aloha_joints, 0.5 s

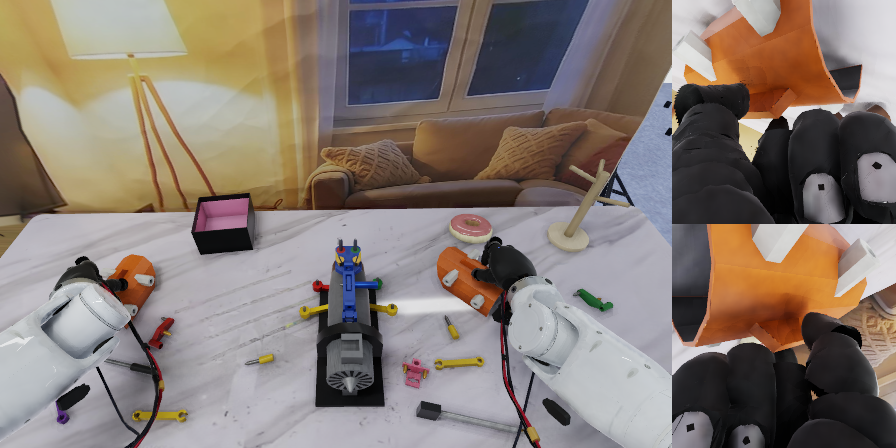R joints -64 -51 42 -65 -7 11 -20, 607 -299 70, 48 50 -72, -72 70 1, 21, tips -53 -115 189, -43 -144 198, -50 -116 104, -25 -109 113, -14 -106 108. L joints 66 -44 -46 -72 -12 46 29, 560 457 74, 67 -14 -73, 20 98 0, 27, tips -20 119 208, -8 144 207, -23 116 122, -2 109 119, 11 106 111. Camera 88 -19 703, 71 2 -70, 1 -100 -2
[1.157, -0.765, -0.799, -1.264, -0.204, 0.799, 0.498, 0.28, -0.020, 0.119, 0.208, -0.008, 0.144, 0.207, -0.023, 0.116, 0.122, -0.002, 0.109, 0.119, 0.011, 0.106, 0.111, -1.118, -0.882, 0.729, -1.139, -0.126, 0.184, -0.345, 0.22, -0.053, -0.115, 0.189, -0.043, -0.144, 0.198, -0.050, -0.116, 0.104, -0.025, -0.109, 0.113, -0.014, -0.106, 0.108]

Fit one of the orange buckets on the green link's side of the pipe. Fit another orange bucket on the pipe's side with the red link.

[1.129, -0.797, -0.780, -1.207, -0.186, 0.784, 0.494, 0.14, -0.016, 0.124, 0.206, -0.006, 0.136, 0.202, -0.023, 0.116, 0.122, -0.002, 0.109, 0.119, 0.011, 0.106, 0.111, -1.102, -0.918, 0.721, -1.092, -0.133, 0.169, -0.353, 0.13, -0.051, -0.117, 0.189, -0.041, -0.140, 0.196, -0.050, -0.116, 0.104, -0.025, -0.109, 0.113, -0.014, -0.106, 0.108]
